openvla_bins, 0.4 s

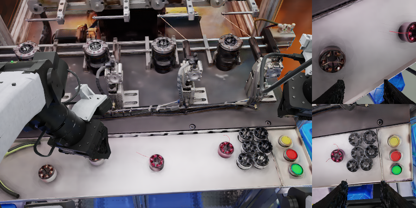R 256 16 538, -8 39 92, 99 16 2, 37. L -122 100 601, 37 53 76, 88 7 -48, 43. Camera 622, 0 -60 -80

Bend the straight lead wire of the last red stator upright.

128 128 128 128 128 128 101 143 127 130 142 155 176 123
